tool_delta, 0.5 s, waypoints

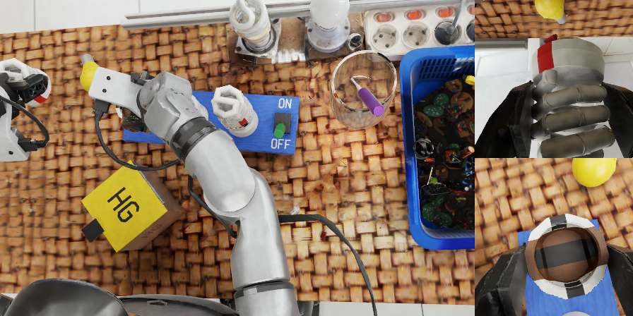R -325 774 217, -62 77 15, 26 3 96, 58. L -436 634 223, -3 83 56, -100 -3 -2, 52. Camera 853, -18 97 15, 98 18 0

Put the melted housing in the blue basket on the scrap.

R510501488499499501488 L500500500501501500488
